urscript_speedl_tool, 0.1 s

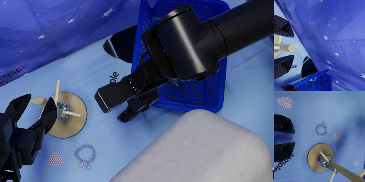R -52 862 117, -40 88 -24, -51 0 86, 22. L -223 744 130, 13 62 78, 99 1 -16, 44. Camera 1012, 0 98 20, 100 0 0

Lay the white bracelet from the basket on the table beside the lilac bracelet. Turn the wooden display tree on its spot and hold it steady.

speedl(in_tool([-0.064, 0.042, -0.023, -0.04, -0.06, 0.03]), a=5) # right
rq_move(193) # right
speedl(in_tool([-0.009, 0.012, 0.000, 0.10, -0.02, -0.10]), a=5) # left
rq_move(133) # left
